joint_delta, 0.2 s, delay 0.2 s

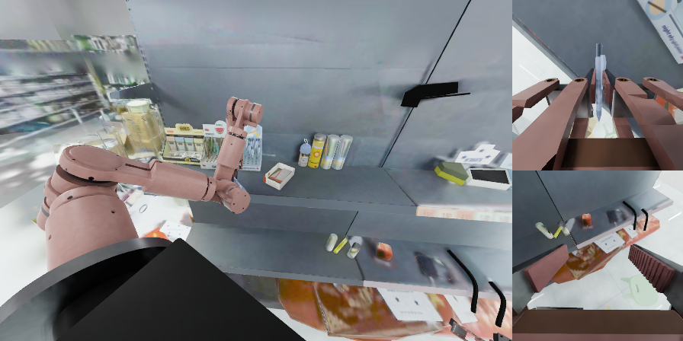R joints -102 85 115 -97 32 45 -16, 566 -443 -216, 72 3 -69, 1 -100 -3, 81. L joints -144 -103 75 -95 34 138 -64, 494 461 55, 9 17 -98, 97 -24 5, 9. Torso joints 379. Base. Head 34 34. Camera 48 29 529, 67 47 -58, 57 -82 0

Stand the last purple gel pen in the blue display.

L600446686400662410589497 B500500500 E499500
